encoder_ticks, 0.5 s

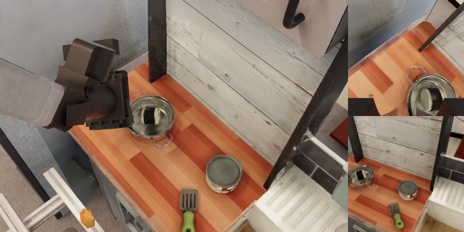R joints 22 103 40 13 -2 -27, 348 125 30, 58 28 -77, 67 -69 26, 30. Camera 147 -250 676, 37 41 -83, 75 -66 0
2294,3214,2501,2192,2020,1745,30

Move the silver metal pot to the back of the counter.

2292,3260,2522,2242,2011,1730,30
